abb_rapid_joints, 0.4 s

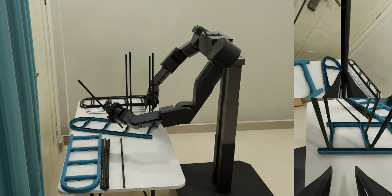R joints -29 57 73 -73 -27 34 -30, 338 -266 86, 30 84 -44, 94 -34 0, 40. L joints 34 -4 -7 45 52 -43 -21, 619 62 233, 68 -73 4, -58 -51 64, 9. Camera 560 1785 917, -10 -93 -34, -99 10 0
T_ROB_R: MoveAbsJ [-29.1,57.1,73.4,-72.6,-27.3,34.3,-29.5], vmax, fine, tool0;
T_ROB_R: g_MoveTo 40.3;
T_ROB_L: MoveAbsJ [34.4,-3.9,-7.1,44.8,51.5,-42.6,-21.3], vmax, fine, tool0;
T_ROB_L: g_MoveTo 8.7;

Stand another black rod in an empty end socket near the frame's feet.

T_ROB_R: g_MoveTo 40.1;
T_ROB_L: MoveAbsJ [32.0,-4.1,-7.1,43.0,49.3,-45.0,-15.4], vmax, fine, tool0;
T_ROB_L: g_MoveTo 0.0;
